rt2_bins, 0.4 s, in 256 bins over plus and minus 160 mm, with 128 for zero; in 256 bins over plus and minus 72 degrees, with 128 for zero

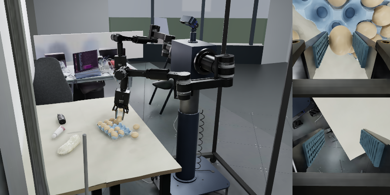R 378 -497 204, 0 -1 -100, 87 -50 0, 56. L 525 -1 98, 9 -20 -97, 88 -44 17, 38. Camera 941 1678 867, -32 -88 -34, -94 34 0

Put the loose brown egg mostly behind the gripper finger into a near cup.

0 128 128 128 128 128 128 79 127 128 118 128 128 128 153
